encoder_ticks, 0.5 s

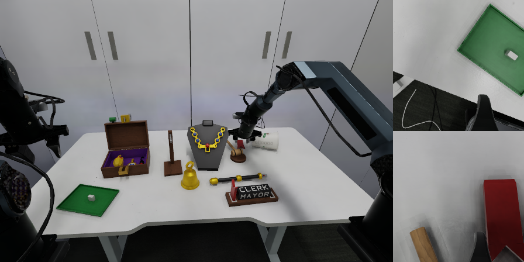R joints 11 152 -100 -49 15 66, 559 -227 42, 53 -8 -84, -15 -99 0, 47. L joints 22 79 -32 -1 30 1, 229 402 222, 23 10 -97, 38 -92 -1, 49. Camera -175 34 505, 87 -5 -48, -6 -100 0
2175,3772,913,1492,2217,2795,47,2301,2945,1686,2039,2390,2057,49

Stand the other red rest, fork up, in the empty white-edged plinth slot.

2169,3847,820,1542,2231,2735,48,2301,2945,1686,2039,2390,2057,50
